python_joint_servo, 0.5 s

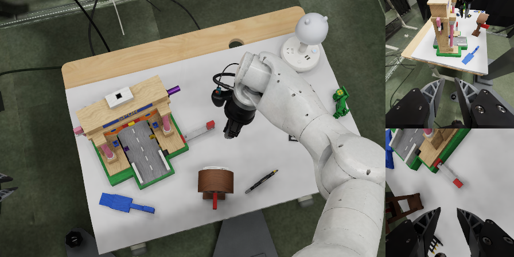R joints -43 -52 26 -58 5 43 68, 417 -239 102, -16 25 -95, 80 -53 -27, 34. L joints 26 -15 2 -78 -39 -6 -56, 389 328 222, 15 -60 -78, -97 -24 0, 21. Camera 83 -37 1230, 31 -8 -95, -26 -96 0
right.servo_j([-0.746, -0.900, 0.459, -1.004, 0.092, 0.750, 1.185])
right.gripper.move(0.034)
left.servo_j([0.454, -0.257, 0.035, -1.362, -0.682, -0.105, -0.984])
left.gripper.move(0.021)

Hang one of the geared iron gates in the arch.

right.servo_j([-0.737, -0.832, 0.382, -1.031, 0.470, 1.036, 0.976])
right.gripper.move(0.040)
left.gripper.move(0.022)
